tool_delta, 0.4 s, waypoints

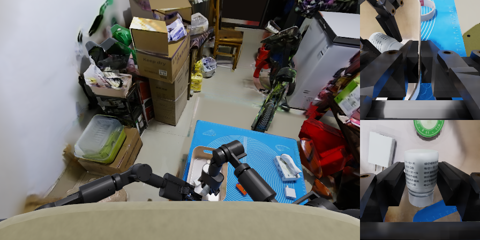R 136 892 289, 0 100 -1, 73 0 -68, 35. L 83 856 235, 76 64 -10, -22 11 -97, 3. Base. Camera 969, 0 77 64, 100 0 0

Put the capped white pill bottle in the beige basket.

R500501524500500500493 L500500500500500500497 B500500500
